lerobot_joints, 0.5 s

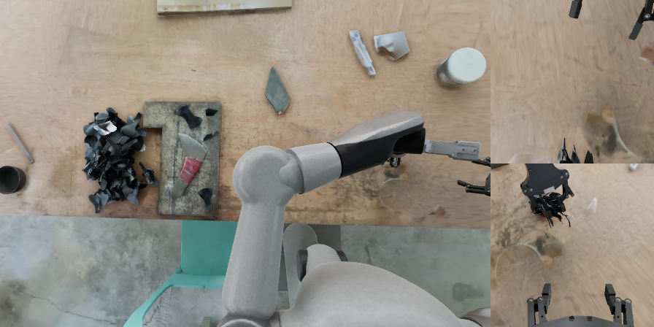R joints -50 57 51 -103 27 17 74, 299 -402 134, 39 58 -71, 82 -57 -3, 69. L joints -84 -9 104 -63 -59 43 -33, 362 -229 74, -5 -45 -89, -99 14 -1, 25. Camera 301 192 855, 4 8 -100, -1 -100 -8
{"right_j1.pos": -49.5, "right_j2.pos": 57.2, "right_j3.pos": 50.8, "right_j4.pos": -103.3, "right_j5.pos": 26.5, "right_j6.pos": 17.5, "right_j7.pos": 74.0, "right_grip.pos": 100, "left_j1.pos": -84.2, "left_j2.pos": -9.1, "left_j3.pos": 104.2, "left_j4.pos": -63.4, "left_j5.pos": -59.2, "left_j6.pos": 43.1, "left_j7.pos": -32.7, "left_grip.pos": 35}

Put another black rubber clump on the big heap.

{"right_j1.pos": -49.5, "right_j2.pos": 57.2, "right_j3.pos": 50.8, "right_j4.pos": -103.3, "right_j5.pos": 26.5, "right_j6.pos": 17.5, "right_j7.pos": 74.0, "right_grip.pos": 100, "left_j1.pos": -86.5, "left_j2.pos": -7.8, "left_j3.pos": 100.6, "left_j4.pos": -65.9, "left_j5.pos": -58.9, "left_j6.pos": 46.6, "left_j7.pos": -34.4, "left_grip.pos": 25}
